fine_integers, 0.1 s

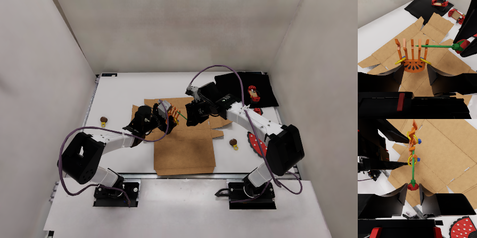R 275 -35 179, 28 62 -73, 67 -68 -31, 31. L 324 67 129, 67 -66 -35, -70 -72 0, 70. Camera -209 2 946, 54 2 -84, 1 -100 -2
27537,-3540,17878,-23807,-8208,-6808,3087,32353,6723,12868,21072,-8589,14668,6953

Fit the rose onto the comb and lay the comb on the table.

27926,-2973,17887,-23801,-8296,-6733,0,32360,6731,12866,21089,-8578,14683,2802
